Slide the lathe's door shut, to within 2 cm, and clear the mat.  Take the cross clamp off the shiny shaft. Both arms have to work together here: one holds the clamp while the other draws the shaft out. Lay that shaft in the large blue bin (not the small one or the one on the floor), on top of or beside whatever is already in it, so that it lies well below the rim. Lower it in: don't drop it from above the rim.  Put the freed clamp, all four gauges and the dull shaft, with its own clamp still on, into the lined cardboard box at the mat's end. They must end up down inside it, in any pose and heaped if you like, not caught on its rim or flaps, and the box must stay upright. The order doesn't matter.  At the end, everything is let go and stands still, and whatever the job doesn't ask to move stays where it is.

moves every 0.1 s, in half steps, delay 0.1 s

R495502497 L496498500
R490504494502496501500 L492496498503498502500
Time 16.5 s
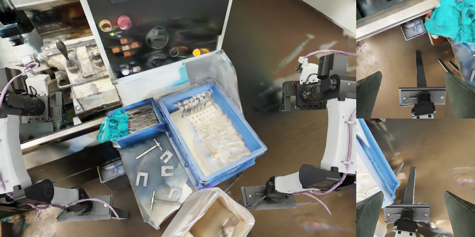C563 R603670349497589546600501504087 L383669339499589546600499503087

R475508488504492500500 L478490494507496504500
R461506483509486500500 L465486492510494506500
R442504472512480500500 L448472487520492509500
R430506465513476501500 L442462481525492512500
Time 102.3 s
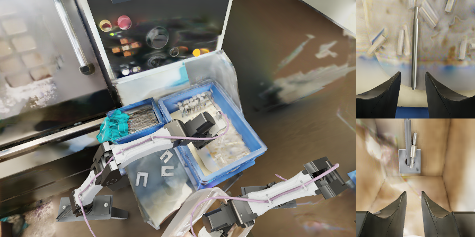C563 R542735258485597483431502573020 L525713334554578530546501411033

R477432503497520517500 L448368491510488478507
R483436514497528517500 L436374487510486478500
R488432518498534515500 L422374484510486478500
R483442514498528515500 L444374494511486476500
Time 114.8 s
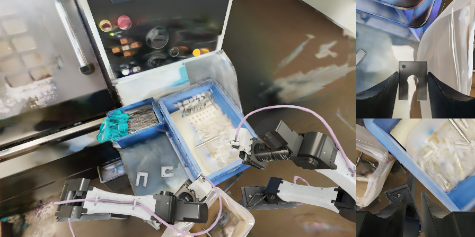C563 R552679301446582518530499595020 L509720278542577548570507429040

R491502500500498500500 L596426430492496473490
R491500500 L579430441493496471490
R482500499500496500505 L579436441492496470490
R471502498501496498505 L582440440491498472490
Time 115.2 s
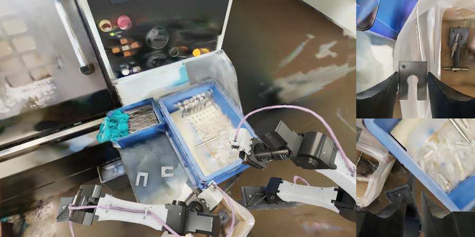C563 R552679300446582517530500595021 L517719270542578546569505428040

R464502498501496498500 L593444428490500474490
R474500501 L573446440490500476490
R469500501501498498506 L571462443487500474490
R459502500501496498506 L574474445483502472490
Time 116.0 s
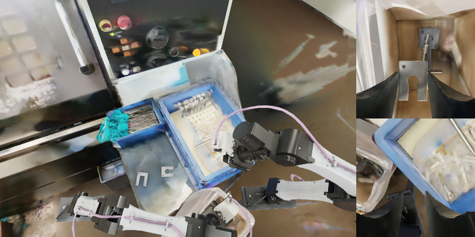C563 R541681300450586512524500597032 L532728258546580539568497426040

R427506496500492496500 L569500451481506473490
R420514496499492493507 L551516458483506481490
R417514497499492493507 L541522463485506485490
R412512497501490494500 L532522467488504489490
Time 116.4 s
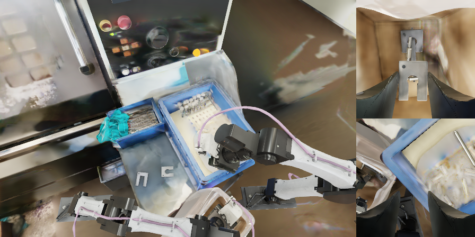C563 R530682299453588509519500598041 L539736254551580532565488425040

R412514497502488492507 L524524474491502492490
R411516496500488491506 L517528478492502493490
R411518496500488491500 L516528479492500493490
R414526498500486491506 L515526481494500494490
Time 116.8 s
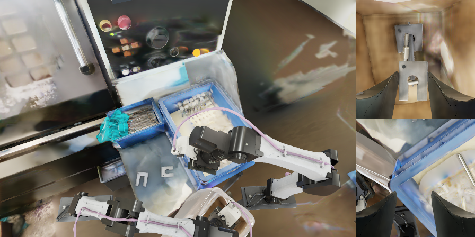C563 R515685299457590506513500599049 L539747252549582529564488424040

R419532498500486491506 L514526483497500494490
R420534499501484489500 L514524483497500494490
R425544499500484491507 L516516484497498494490
R428554501500484491507 L519510483495498493490
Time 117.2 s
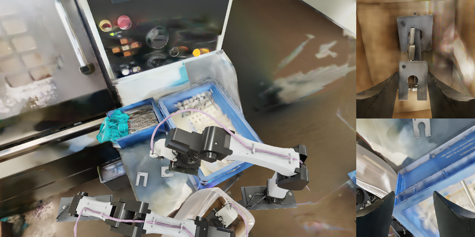C563 R502689299462592504508500600056 L536757252545584529564492424040

R432560503499486493500 L522504485496498491490
R436566508500486496506 L525494484495498488490
R442572509500488496506 L521498482496498491490
R448576510500488496500 L519502483496498491490
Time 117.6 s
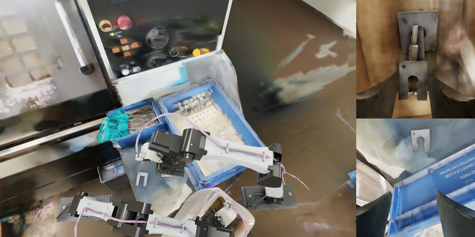C563 R491699301466594502504499600065 L536760252544585529564492424040

R455580514499490497500 L519502483496498491490
R466578515498492499500 L518502485496498491490
R480576512497492496500 L516502484497498494490
R495570509495494493500 L515502485497498494490
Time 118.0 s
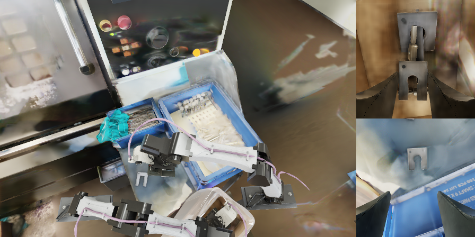C563 R483709303464593503501498600067 L537760252545584529564492424040

R500568509496496491506 L516502484497498494490
R501562507495496493506 L515502485497498494490
R500558504497496494500 L515502485497498494490
R503554504497494494500 L512502486496500495490
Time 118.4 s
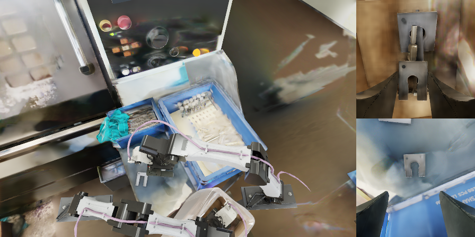C563 R481715305464593502501498600072 L537760252546584530565491424040

R503552502496496491500 L512502486
R505548503496496491500 L509502489
R503548504497496494500 L509502489
R501544503496496495500 L509502489
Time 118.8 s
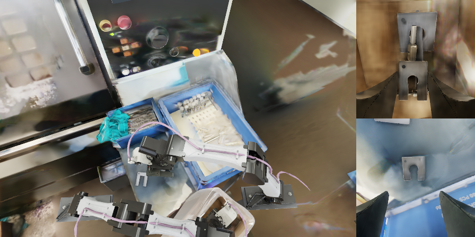C563 R481719306465594502501498600072 L537760252546583530565491425040

R505544503497496494500 L509502489
R506540501497496494500 L509502489497500498515
R507538499497496494500 L509502489497500498515
R508534498497496494500 L507500488497502498514
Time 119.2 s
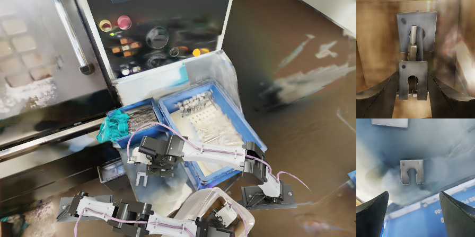C563 R480721307464593502501498600072 L537762252545584530565491425046

R510532499495496493500 L513474489497502494500
R510532499497496494500 L519462490496502491500
R508530498497496494500 L517462491498502492500
R507526499497496494500 L516462493498500492500
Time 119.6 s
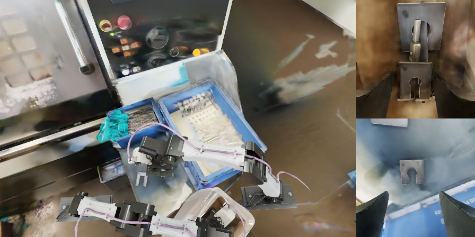C563 R480722307465594502500498600072 L536765251544585529565492425053

R504516497 L515464497500500491500
R503506499 L513466501500500491500
L512468502501500494500
L508470502
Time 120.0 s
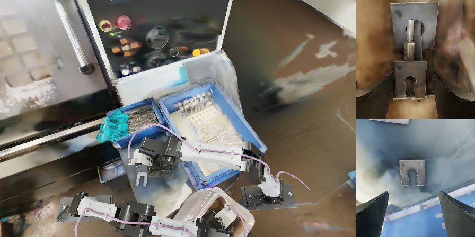C563 R481725306467595500498499600072 L537764250545585528565490424053

L507476504
L503486504
L500494504
L497500505
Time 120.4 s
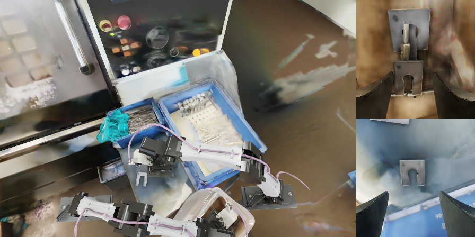C563 R481725306467594500498499600072 L539761250547584527564488424053

L498502503
hold
hold
hold
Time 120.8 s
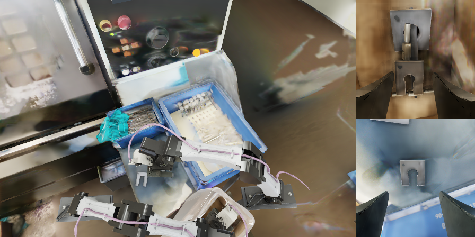C563 R481725306467594500498499600072 L538761250547584528565489425053

hold
R501506498 L503496499
R501514498 L505492498
R502536497 L514478499499500497500
R498550495501498503500 L518468496
R501562494 L517450498498500495500
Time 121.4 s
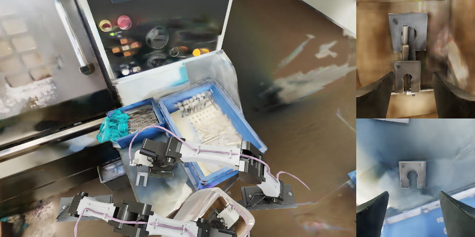C563 R482729306468595500498500600072 L539758250547584528565489425053

R502562492500496500500 L517434498499500490500
R499552493 L510422499498500487500
R499546493 L510408499497500485500
R497536494 L507414499499500486500
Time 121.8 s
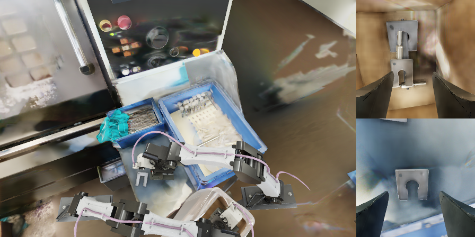C563 R482738306468595500498499600072 L542747250551581527564485425053

R497526494 L491426495499504493500
R496518495 L476438489499506497500
R496514495 L469448485500508500500
R496512495 L453454478500512504500
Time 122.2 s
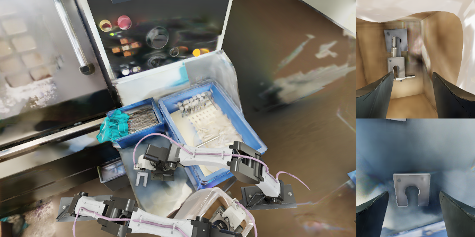C563 R483742306468595500498499600072 L543731249558577526562479425053

R494510494 L437466474500514512500
R494508494 L428476469500516516500
R494508494 L446496474499514513500
R494508494 L440498476499518513500
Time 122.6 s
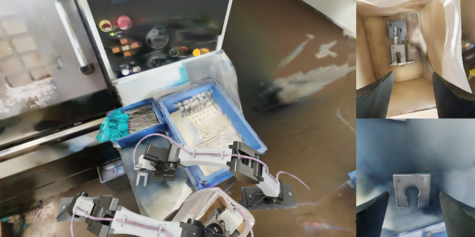C563 R483742306468595500498499600072 L536719246559577524558479422053

R495508497 L427502480502520517500
R498508499 L413496479503524520500
R499508497 L436498480501520514500
R499508497 L433500485502522513500
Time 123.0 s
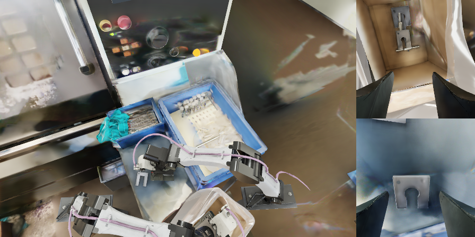C563 R482742306467595500497499600072 L526713244557579520553482417053

R499508497 L421508495503524515500
R499508497 L406510496504528518500
R501508498 L429510492503524515500
R501508498 L429510492504526514500
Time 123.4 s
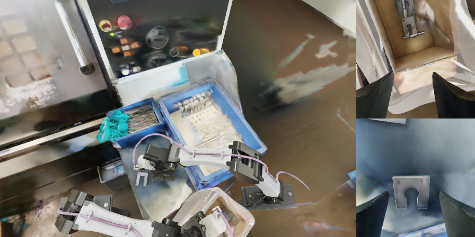C563 R482742306467594500497499600072 L515708244557581515545485412053

R501508498 L421516495505528516500
R501508498 L405516497507530520500
R501506498 L429516497505526516500
R501506498 L429512497504526514500
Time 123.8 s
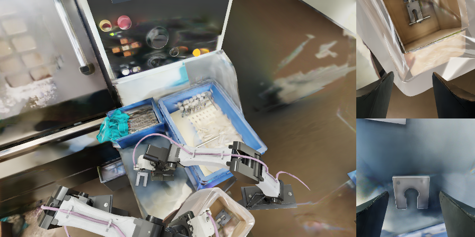C563 R482742306467594500497499600072 L504703244556582511535488407053

R501508498 L420518499505528516500
R501508498 L407516498507530520500
R502506497 L429516495505526516500
R501506498498500499460 L431514496503526515500
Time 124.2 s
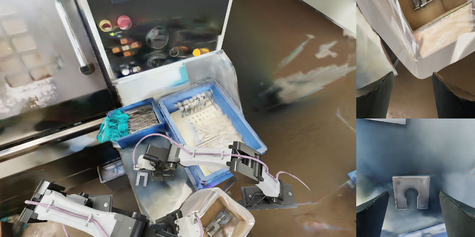C563 R482742306467594500497499600072 L493699245555583507525492404053

R501506498498500499460 L423518498504526518500
R505508496499500497460 L409516499505530519500
R506506497499500497460 L432516494503524515500
R506508497499500497460 L433516497505526516500
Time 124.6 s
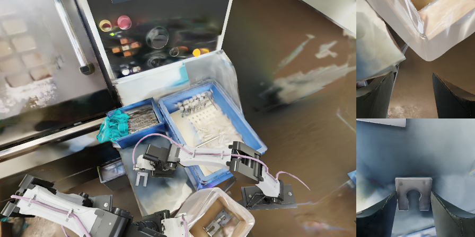C563 R481742306466594500497499600047 L481695246553585503515495401053

R506508497499500497460 L425520499505526519500
R506506497 L410516500507530520500
R506506497 L436516496503524515500
R506506497 L437514497503524515500
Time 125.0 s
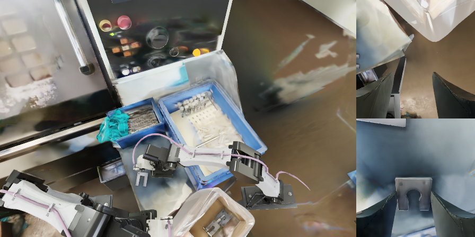C563 R481742306466594500497499600047 L470691248550587500504498400053

R506508497 L432520499504524518500
R506508497 L426518497504526521500
R506506497 L440516496503522515500
R506508497 L453518494503520515500
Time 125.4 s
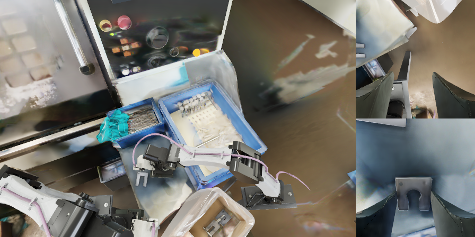C563 R481742306466594500497499600047 L459688249547588497494500400053

R506508497 L460522494503518515500
R506506497 L464524494502516517500
R506508497 L469522494501514514500
R506508497 L474522493501512514500
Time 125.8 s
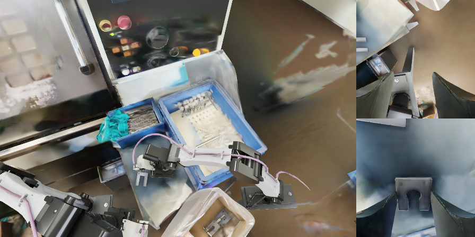C563 R481742306466594500497499600047 L453686250545589495487501401053

R506508497 L477522492501512514500
R506508497 L480522491501510514500
R506508497 L480520491500510512500
R506508497 L481518489500510512500
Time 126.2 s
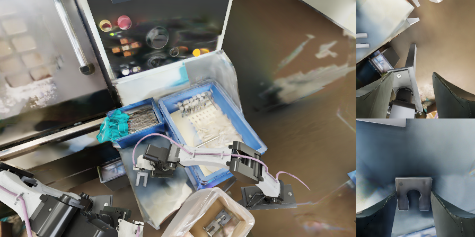C563 R481742306466594500497499600047 L450686250544590495484502401053

R506508497 L484520491500508512500
R506508497 L491522491500506512500
R506506497 L497522489500504512500
R506508497 L497524489500504512500
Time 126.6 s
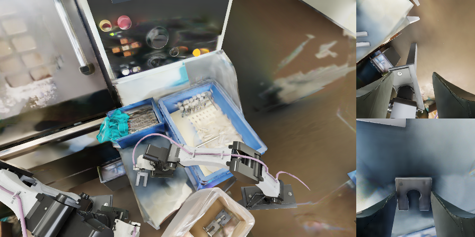C563 R481742306466594500497499600047 L448685251543590494482502402053

R506508497 L497522489499504511500
R506508497 L497522489499504511500
R506508497 L499522490499504511500
R506506497 L499522493501504510500
R506508497 L500518496502502508500
R506506497 L501510498
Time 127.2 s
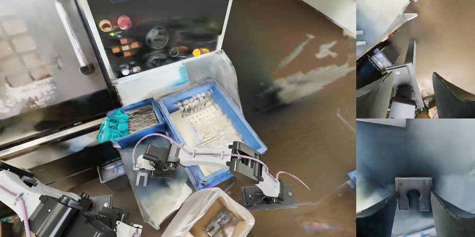C563 R481742306466594500497499600047 L447687249540592493480501402053

R506506497
R506508497
R506508497
R506508497
R504504497
R501500498
R492492502
R484482505
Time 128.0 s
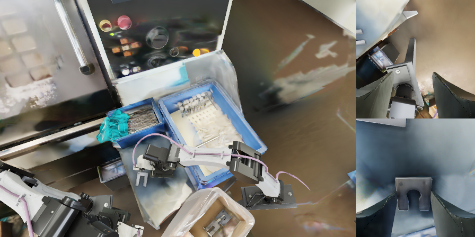C563 R481742306466594500497499600047 L447688249538592493480501402053

R478462506
R476444507
R485422494502498505490
R493402480503494511490
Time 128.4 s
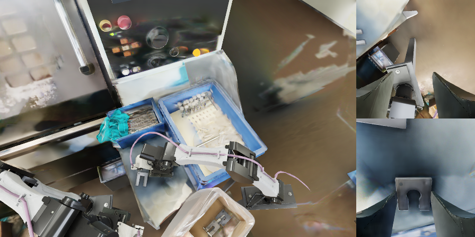C563 R481741306472596498497501600047 L447688249538592493480501402053

R504394461504488514490
R510378446505484516490
R512374445505484519490
R522382444505484516490 L499500502
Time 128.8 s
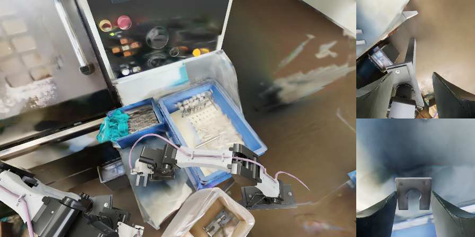C563 R483735301473596496491501600047 L447688249538592493480501402053

R532396442504484514490 L500502504500498500500
R540402440503482511490 L500502504500496500500
R526416457503488511490 L500502504
R529418457504488514490 L501502510498492499500
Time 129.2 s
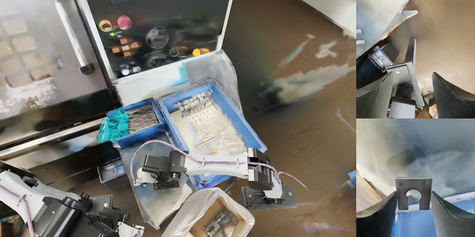C563 R488725291473596494482501598047 L447688249538592493480501402053

R539422451504486514490 L503506515499488497500
R553418438502482513490 L502506517499486497500
R534422455504486514490 L500502516499488497500
R538430457503488515490 L502500522498482495500
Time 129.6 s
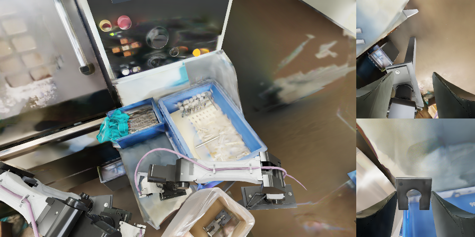C563 R494720283472596492474500597047 L447690250537593494481501402053

R549440454502488513490 L503502527498478495500
R561442440502484513490 L504506534500474496500
R538440457503488515490 L503502527500478496500
R539442460502490517490 L503504531501474494500
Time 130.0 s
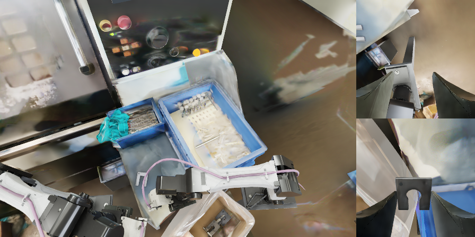C563 R502717275473596490466500594047 L448692252537593496489501401053

R547448457503490515490 L505508537502470492500
R561452445503486515490 L503512543502466492500
R540450461502490517490 L504506534501472494500
R541452463502492517490 L503506536501470494505
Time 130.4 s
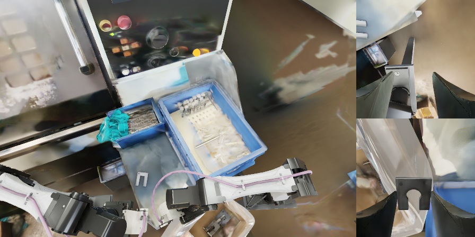C563 R510715266472595487457500590047 L449695256538592501500501400053

R546456459501492514490 L505508540501466494505
R561456445501490514490 L506514547503460495500
R542456462501496514490 L505508537503468495500
R544466470500494516490 L502508538503468495500
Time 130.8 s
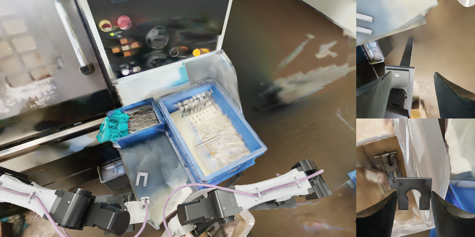C563 R517713258471595484449499586048 L449698260538592507513502401058

R552482472500492516490 L504510541502464492500
R567490462501486514490 L504512546504460493500
R557506477500486516490 L503512548504458493500
R544526495497488517490 L503512548504458493500
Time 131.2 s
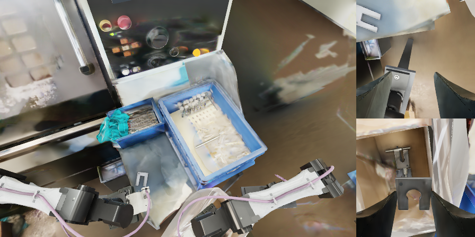C563 R527715251471594481441498580048 L450701265537592513528503404058

R542542512498488515490 L503514548504456493500
R538548514499486513490 L503514548504456493506
R532550516500486512490 L505514549504454493506
R525542512499488511490 L504514546503456495500
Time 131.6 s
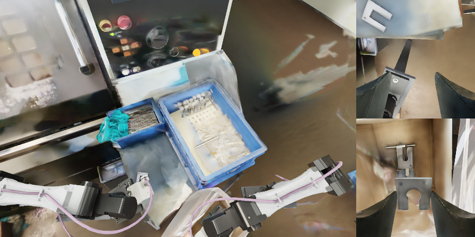C563 R533727252468592479436495577048 L451705271535591521545503411062

R524544511500490504490 L504518550505452496500
R519546511500492504490 L505522553504448497500
R511530509500494504490 L502518545504458497500
R516540509502496497490 L501518547504456497500
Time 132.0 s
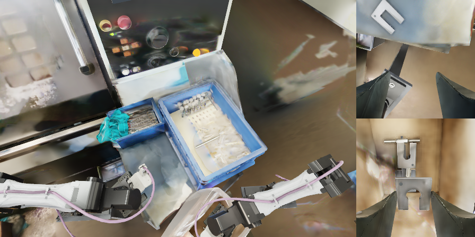C563 R538738254469593478432495573048 L452708277531591528563503422063

R514552508503498495490 L504520550506452497500
R511542509 L501518544506460497500
R515546511504500493490 L500522548506456497506
R509550508504500493490 L503524557506450497506
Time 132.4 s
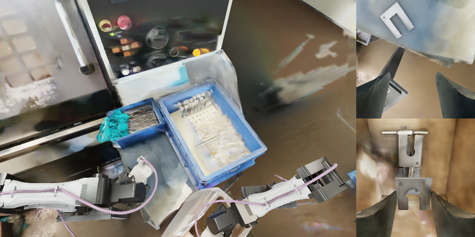C563 R541748255475595479430497572048 L453712282526590534576503435065

R508536507503500495490 L501518547505458498500
R511532509504502493490 L499522550505456498500
R502528505501502498490 L503524557506452497500
R500520504 L500520548505460498500
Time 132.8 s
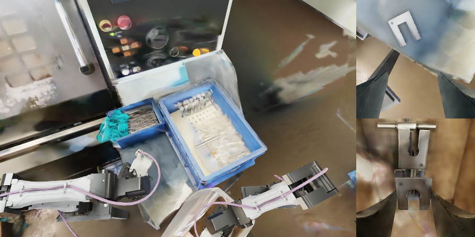C563 R543756256480596482430499571048 L454716288519590540587503451069

R503510506503502499490 L497522546505462498500
R495498502 L498518545506464497500
R490496501 L497520546505464498500
R490494501 L496514537507472499500
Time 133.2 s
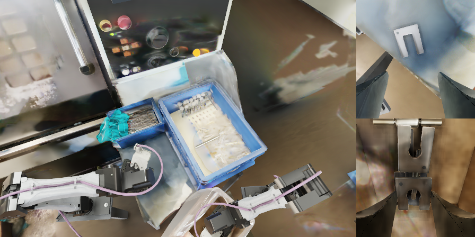C563 R545760257483597483430501571048 L455720293513589543594502467069

R492492502 L496510532507474499505
R492492502 L496508532507476499505
R491490500 L496510532505476498500
R490490501 L497508530505478498500
